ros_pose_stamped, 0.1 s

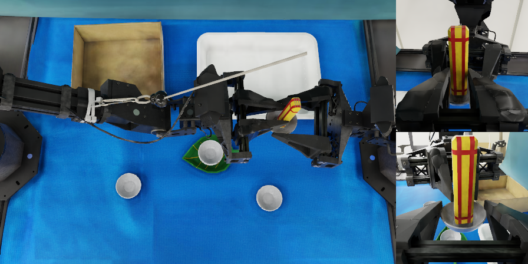R 31 -141 210, 10 100 0, 100 -10 -1, 53. L 31 -134 234, 6 -100 -3, -100 -6 -1, 21. Camera -167 5 798, 28 0 -96, 2 -100 0
right_pose: {position: {x: 0.0313, y: -0.1405, z: 0.2102}, orientation: {x: -0.525, y: -0.473, z: -0.523, w: 0.477}}
right_gripper: {position: 0.0533}
left_pose: {position: {x: 0.0306, y: -0.1343, z: 0.2338}, orientation: {x: 0.520, y: -0.493, z: 0.508, w: 0.477}}
left_gripper: {position: 0.0208}

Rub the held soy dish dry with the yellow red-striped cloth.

right_pose: {position: {x: 0.0314, y: -0.1405, z: 0.2101}, orientation: {x: -0.525, y: -0.473, z: -0.523, w: 0.476}}
right_gripper: {position: 0.0124}
left_pose: {position: {x: 0.0305, y: -0.1258, z: 0.2361}, orientation: {x: 0.522, y: -0.495, z: 0.506, w: 0.477}}
left_gripper: {position: 0.0000}
